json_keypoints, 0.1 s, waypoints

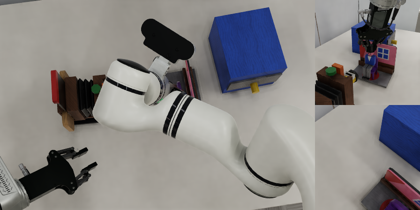R 417 -36 123, 28 -25 -93, -67 -74 0, 16. L 283 155 131, 37 -78 -50, -90 -43 0, 29. Camera 168 24 921, 26 -4 -97, -14 -99 0
{"right": {"points": [383.4, -5.6, 234.5, 429.1, -22.8, 123.4, 405.4, -49.2, 123.4]}, "left": {"points": [238.3, 248.6, 190.8, 260.9, 144.0, 131.2, 305.4, 165.4, 131.0]}}

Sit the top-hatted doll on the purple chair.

{"right": {"points": [384.2, -12.5, 227.9, 427.1, -35.1, 117.6, 414.0, -50.3, 117.5]}, "left": {"points": [238.0, 248.8, 190.4, 260.7, 144.1, 131.0, 305.3, 165.6, 130.7]}}
